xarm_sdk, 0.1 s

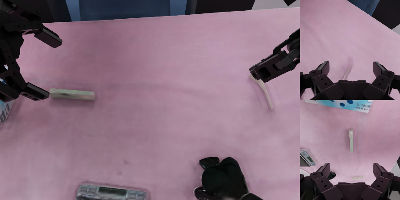R 375 -93 96, 7 64 -76, -99 11 0, 85. L 359 253 96, -26 -21 -94, -63 78 0, 85. Camera 649 48 542, -44 2 -90, 2 100 1
right.set_servo_cartesian([374.6, -93.1, 95.5, 179.7, 40.2, -96.6])
right.set_gripper_position(845)
left.set_servo_cartesian([358.9, 252.6, 96.0, 179.7, -19.7, -140.8])
left.set_gripper_position(850)

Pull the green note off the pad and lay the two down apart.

finish()
